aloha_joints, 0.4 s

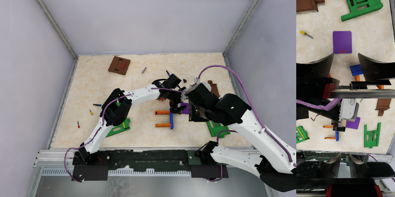R joints 46 56 69 -79 19 41, 150 -204 228, 49 5 -87, 1 -100 -6, 26. L joints -52 138 110 -25 34 34, 288 -195 41, -15 -74 -65, -99 15 6, 87. Camera -108 -19 862, 48 3 -88, 0 -100 -3
[-0.916, 2.409, 1.911, -0.439, 0.600, 0.589, 1.00, 0.802, 0.983, 1.212, -1.375, 0.339, 0.723, 0.30]

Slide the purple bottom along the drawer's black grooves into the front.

[-0.931, 2.419, 1.941, -0.405, 0.561, 0.601, 1.00, 0.801, 0.983, 1.215, -1.381, 0.342, 0.723, 0.31]
